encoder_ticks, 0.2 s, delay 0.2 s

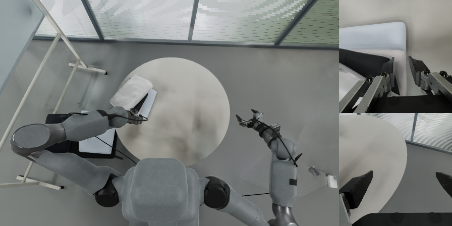R joints -129 31 102 112 60 -34 -37, 415 -463 164, 76 30 -58, 37 -93 0, 100. L joints 104 43 -57 -126 -40 30 26, 416 185 54, 34 -10 -93, -89 28 -36, 24. Camera 64 -20 1186, 31 -1 -95, 2 -100 1
586,2405,3205,3319,2733,1663,1625,100,3230,2533,1397,610,1590,2389,2341,24

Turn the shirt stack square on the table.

586,2405,3205,3319,2733,1663,1625,100,3230,2533,1399,610,1590,2388,2343,24
